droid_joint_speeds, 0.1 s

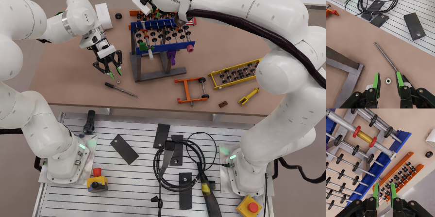R joints 20 9 24 -95 -5 119 -96, 507 40 260, 18 19 -97, 60 76 26, 20. L joints -52 -10 39 -143 -27 109 142, 306 213 73, -50 -40 -76, -63 78 0, 30. Camera -258 -27 1010, 40 1 -92, 6 -100 1

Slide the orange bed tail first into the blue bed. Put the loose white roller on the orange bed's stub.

[0.04, 0.76, -0.19, 0.73, 0.01, -0.22, 1.02, 0.76, 0.00, 0.00, 0.00, 0.00, 0.00, 0.00, 0.00, 0.65]
